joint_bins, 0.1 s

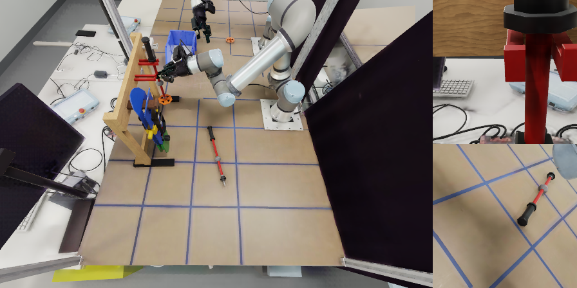R joints 101 -73 90 -103 -36 219, 516 76 306, -18 79 -59, 58 57 58, 87. L joints -72 -108 -114 24 75 6, 726 401 325, 95 5 -31, 5 -100 -2, 13. Camera 453 1085 914, -2 -47 -88, -100 -1 3

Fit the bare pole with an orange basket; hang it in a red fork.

128 128 128 128 128 128 255 128 127 128 129 128 128 1
